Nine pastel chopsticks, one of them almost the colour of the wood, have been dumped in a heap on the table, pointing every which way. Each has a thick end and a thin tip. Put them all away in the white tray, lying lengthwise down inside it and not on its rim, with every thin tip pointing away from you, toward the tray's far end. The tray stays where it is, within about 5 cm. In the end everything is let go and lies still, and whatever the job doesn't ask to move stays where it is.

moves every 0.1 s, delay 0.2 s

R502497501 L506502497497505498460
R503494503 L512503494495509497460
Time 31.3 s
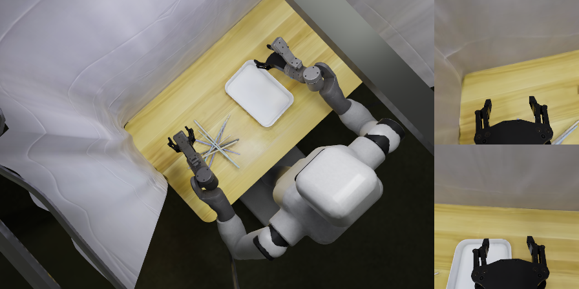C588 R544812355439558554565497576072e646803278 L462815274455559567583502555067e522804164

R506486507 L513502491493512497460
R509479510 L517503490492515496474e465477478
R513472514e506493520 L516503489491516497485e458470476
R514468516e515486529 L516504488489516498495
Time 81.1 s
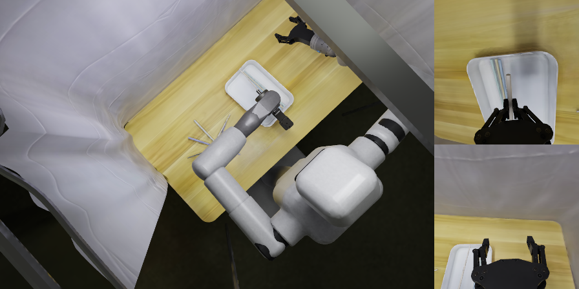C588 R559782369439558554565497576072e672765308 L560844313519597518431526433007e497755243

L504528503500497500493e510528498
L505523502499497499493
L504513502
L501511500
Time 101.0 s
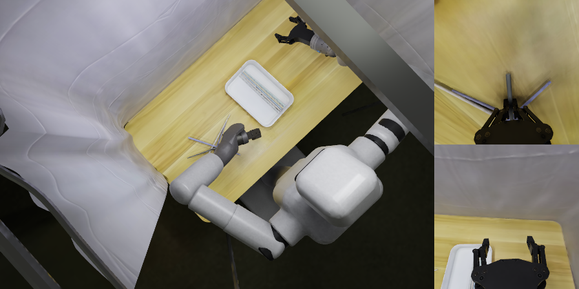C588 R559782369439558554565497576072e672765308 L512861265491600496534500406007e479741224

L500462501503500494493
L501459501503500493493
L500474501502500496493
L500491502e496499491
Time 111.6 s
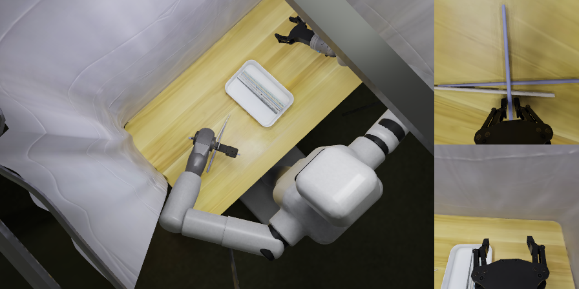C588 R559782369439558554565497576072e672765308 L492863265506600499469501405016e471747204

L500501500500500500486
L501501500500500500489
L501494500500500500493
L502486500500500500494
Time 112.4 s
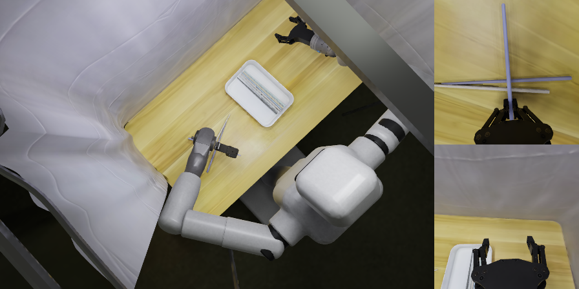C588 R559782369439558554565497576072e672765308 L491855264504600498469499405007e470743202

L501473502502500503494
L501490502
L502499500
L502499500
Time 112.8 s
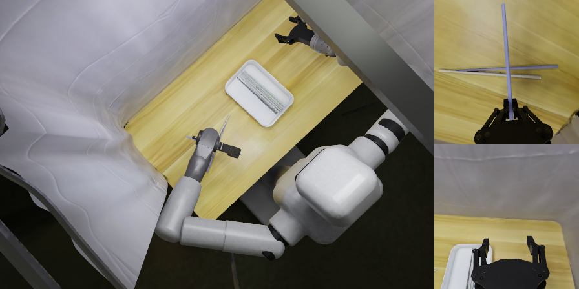C588 R559782369439558554565497576072e672765308 L491845265500600500469500405007e469737199

L502499500
L502499500
hold
hold
hold
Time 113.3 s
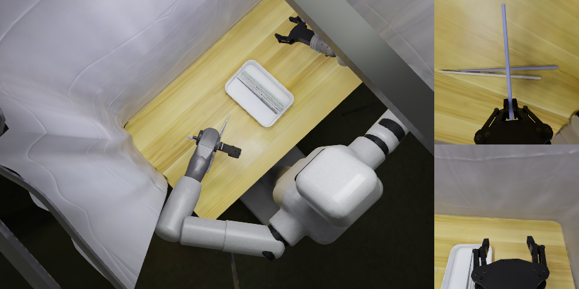C588 R559782369439558554565497576072e672765308 L492844265500600500469500405007e469738199

hold
L500500500500477500494
L500500500500454500494
L501501499500446499494
L501501500501446499494
L500501500500446500494
L500502500500446500494
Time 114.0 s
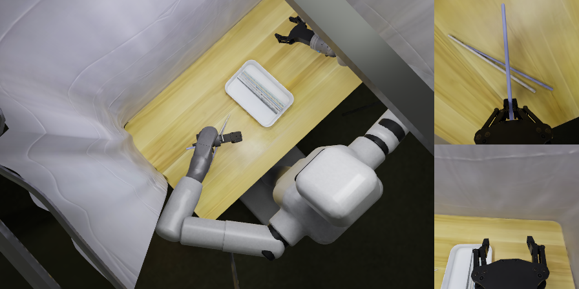C588 R559782369439558554565497576072e672765308 L492844265500600500550500413007e470746197

L509502508502463498494
L518503514503480495494
L519500520505485497494
L517499521505483498494
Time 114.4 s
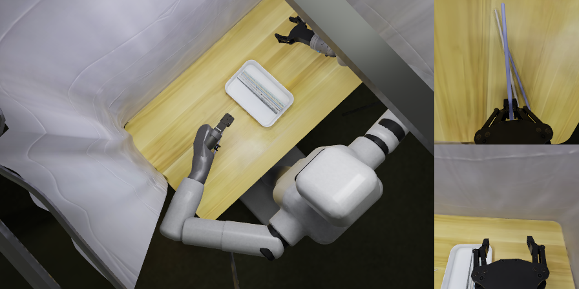C588 R559782369439558554565497576072e672765308 L497844267504600502583498445007e471753197

L520500522506482497494
L521500523506483497494
L524501521505482497494e507519509
L525501522504482497494e506509516
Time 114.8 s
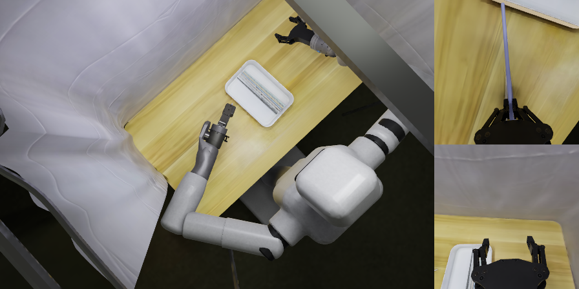C588 R559782369439558554565497576072e672765308 L507844277507599513596497471007e472755203

L523501523501482498494
L523501522498482498494
L524501523497482498494
L523501523497482498494e513500531
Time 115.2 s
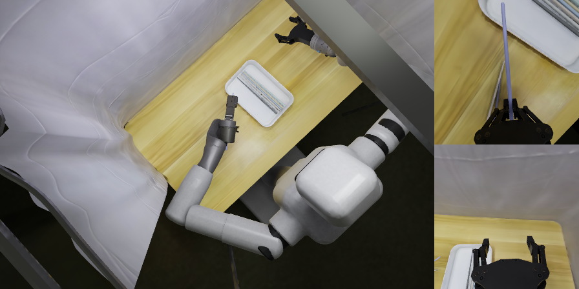C588 R559782369439558554565497576072e672765308 L516843285508599515600493494007e475759209

L522501524498482497494e514503528
L522501524498482497494
L524501523498481497494
L525500523498481498494
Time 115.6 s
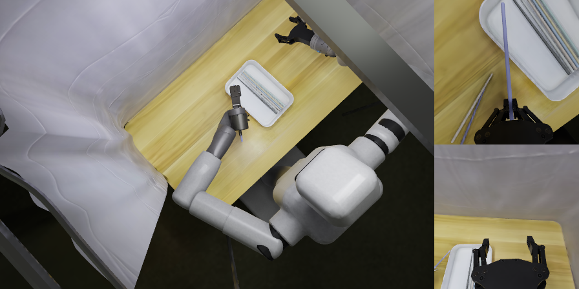C588 R559782369439558554565497576072e672765308 L528843296509599514596488524007e482761222

L525500523497481498494
L526501523497482497494e530531518
L529502522497481496494
L528501522497481496494
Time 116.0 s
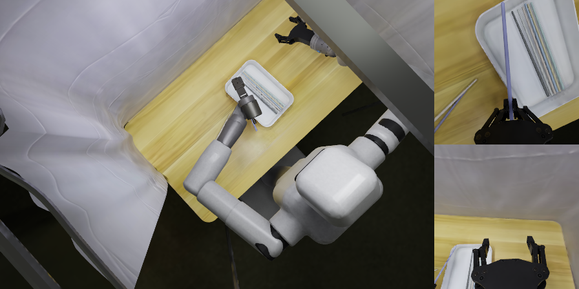C588 R559782369439558554565497576072e672765308 L537843304508599513588487546007e490766230

L528503523497481496494
L527507522497481496494
L516519514498488498494
L506527505499495499494e520519500
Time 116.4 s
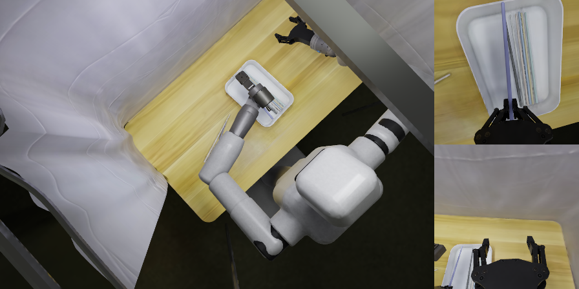C588 R559782369439558554565497576072e672765308 L548844314510599512571485568007e502774236

L500528500498497500494e517521496
L505523498498497499494
L503515500
L500512499
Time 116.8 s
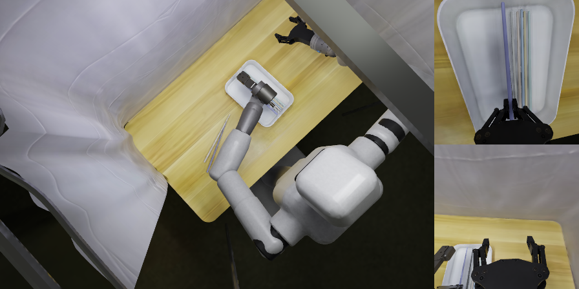C588 R559782369439558554565497576072e672765308 L550853316510599511568485572007e509779238

L499512499
L499512498
L499510498e506508497
L499509499e506508496
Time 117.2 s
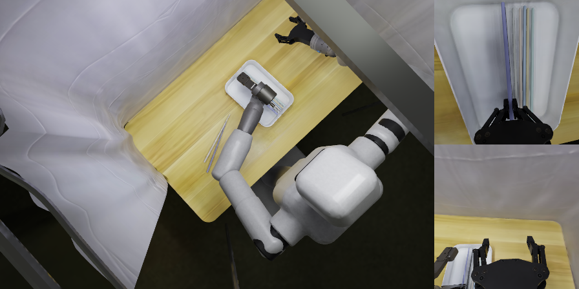C588 R559782369439558554565497576072e672765308 L550857316510599511567485572007e511781238

L501510498
L499509499
L499507498
L499504498500500500514
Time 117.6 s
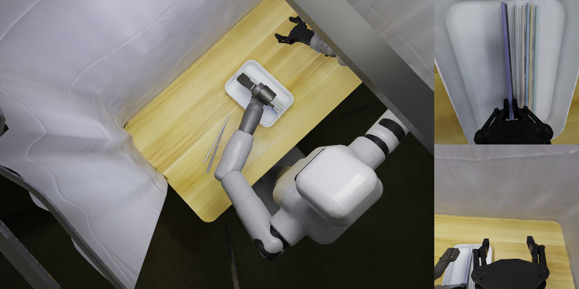C588 R559782369439558554565497576072e672765308 L550860316510599511567485572007e512782237

L499503499500500500510
L498502499499500500507
L499502499
L499501499
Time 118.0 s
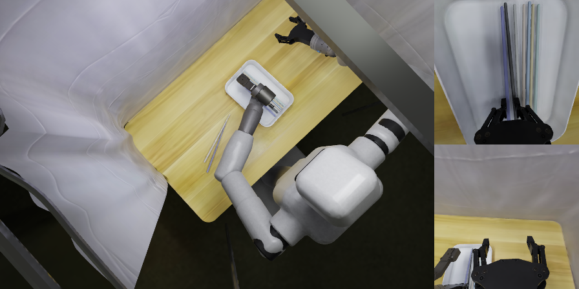C588 R559782369439558554565497576072e672765308 L550861316511599511567485572016e513782237

hold
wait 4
L500483500500503500500
L500466500500506500500
L495456498502513500500
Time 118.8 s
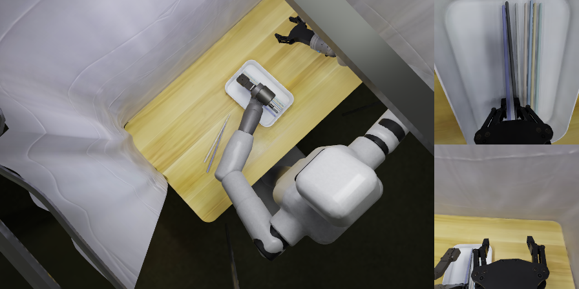C588 R559782369439558554565497576072e672765308 L550857315511599509569486571016e510780237

L489458491502518500500
L480475483501517501500
L472491478501516503500
L475500476500513502500
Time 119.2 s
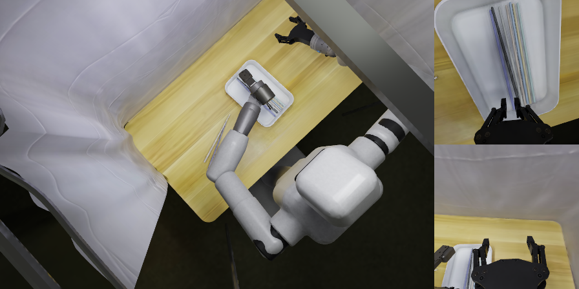C588 R559782369439558554565497576072e672765308 L545844310513599508583485553016e502776235

L477501476500513501500
L477502475500514500500
L475503473500513500500
L475502473500513501500
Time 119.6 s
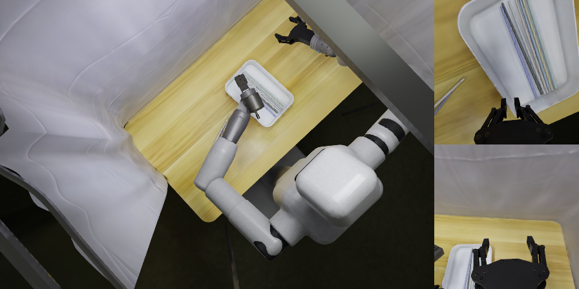C588 R559782369439558554565497576072e672765308 L535845300513599505592486536016e492773227

L475502473500513501500e476483482
L476502474500513501500e477479483
L472502474500514503500
L474503473500514503500
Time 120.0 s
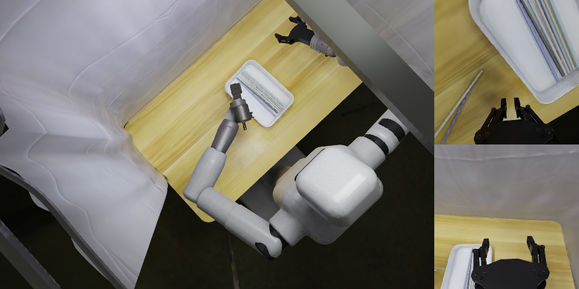C588 R559782369439558554565497576072e672765308 L525846289512599502598487518016e484770218

L476503473500513502500
L477503473500513502500e484483480
L477503473500513502500e485482480
L474501473500514504500
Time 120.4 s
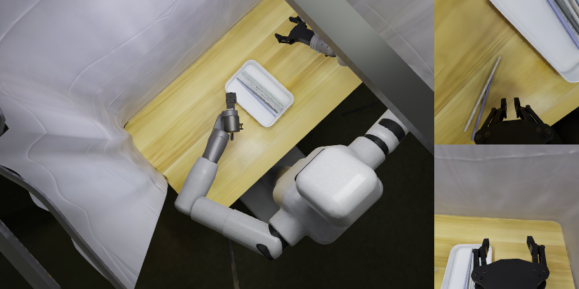C588 R559782369439558554565497576072e672765308 L515848278509600501600491498016e478765209

L476502472500513502500
L479503472500513501500e486467484
L474501472500513503500
L474501473500513503500
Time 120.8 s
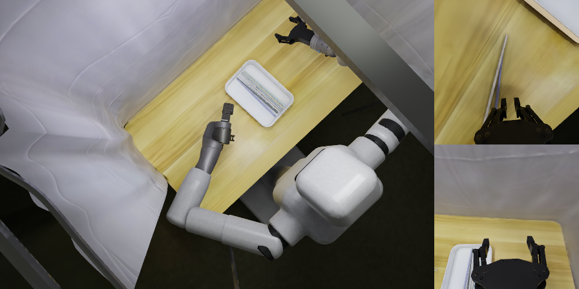C588 R559782369439558554565497576072e672765308 L505849268506600500598495479016e473757201

L478502473500512502500e493477481
L482502476500510502500e494474487
L485501482500508502500
L489504487500506501500
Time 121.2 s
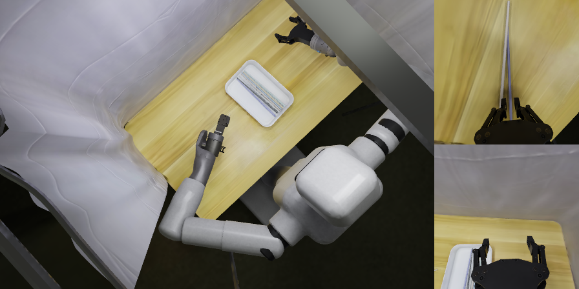C588 R559782369439558554565497576072e672765308 L497850259502600501593498464016e470749196

L493507491500505500500
L495508492500504500500e499484505
L495506493e500483507
L493504494500503502500
